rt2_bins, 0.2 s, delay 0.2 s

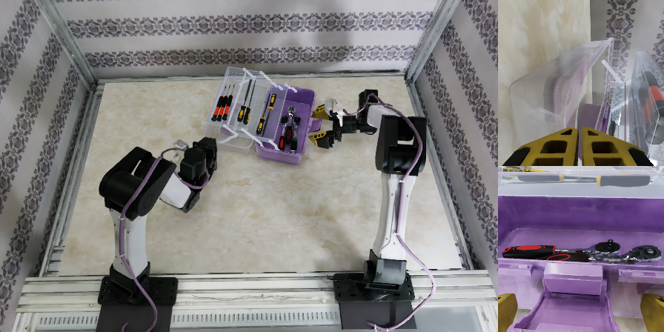R 494 -197 46, 17 95 -28, 98 -18 -1, 84. L 431 124 66, 94 -22 -27, 26 -7 96, 0. Camera -170 2 965, 49 1 -87, -1 -100 -2

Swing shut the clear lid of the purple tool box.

0 128 128 128 128 128 128 24 128 129 124 127 127 128 162
